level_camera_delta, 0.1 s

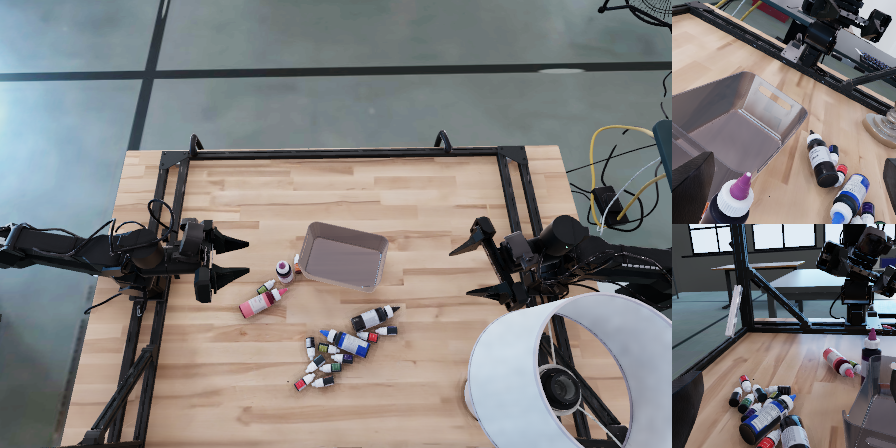R 238 809 270, -96 -1 -27, -27 6 96, 80. L -200 826 309, 98 18 11, 18 -42 -89, 71. Camera 1019, -1 91 42, 100 1 0

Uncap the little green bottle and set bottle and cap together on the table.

R497492520503510480500 L515500504478477530499
